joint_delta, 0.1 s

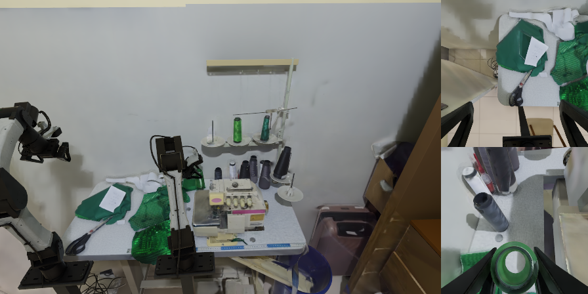R joints 10 131 99 -58 51 98, 450 -273 158, 14 -76 -63, -99 -9 -12, 39. L joints 13 78 98 -85 6 12, 273 265 396, 44 -1 -90, -1 -100 1, 98. Camera -509 -311 886, 86 -6 -51, -8 -100 -1

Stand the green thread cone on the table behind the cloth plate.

R468593593412466547494
